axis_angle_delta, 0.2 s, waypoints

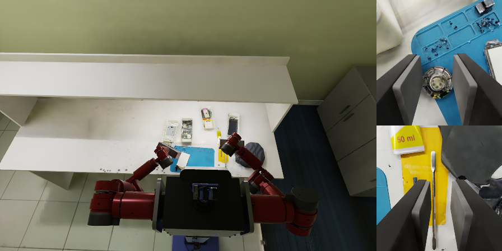R 450 -206 72, 21 -1 -98, -5 -100 0, 17. L 454 172 18, 41 -24 -88, -50 -87 0, 26. Camera -160 43 1329, 53 2 -85, 3 -100 -1

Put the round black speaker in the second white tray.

right position: 0.0 0.0 0.0; gripper: 1.5
left position: 0.1 0.0 1.5; gripper: 1.2
